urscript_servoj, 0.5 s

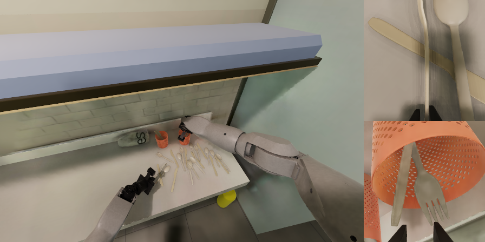R joints -64 -11 89 50 51 4 52, 793 17 151, 53 -5 -85, 41 89 21, 20. L joints -14 29 -12 -94 3 24 23, 485 242 13, 61 -37 -70, -60 -80 -10, 7. Torso joints -135. Base. Camera 157 61 849, 72 0 -70, 0 -100 0
servoj([-1.1182, -0.1849, 1.5530, 0.8733, 0.8898, 0.0623, 0.9003]) # right
rq_move(197) # right
servoj([-0.2368, 0.5068, -0.2168, -1.6357, 0.0480, 0.4125, 0.3969]) # left
rq_move(235) # left
set_torso([-0.135])
set_base([0.000, 0.000, 0.0000])

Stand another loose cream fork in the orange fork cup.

servoj([-0.2359, 0.5070, -0.2169, -1.6321, 0.0473, 0.3996, 0.4065]) # left
rq_move(255) # left
